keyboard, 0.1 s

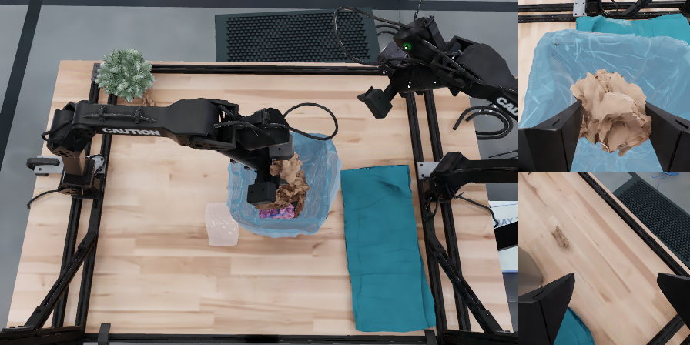R 261 770 472, -44 82 36, 63 0 78, 80. L 56 765 270, 61 79 -4, -5 -1 -100, 52. Camera 1019, 1 95 32, 100 -1 0

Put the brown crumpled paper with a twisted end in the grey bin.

R> x1 L> d1 f4 w1 e1 z25
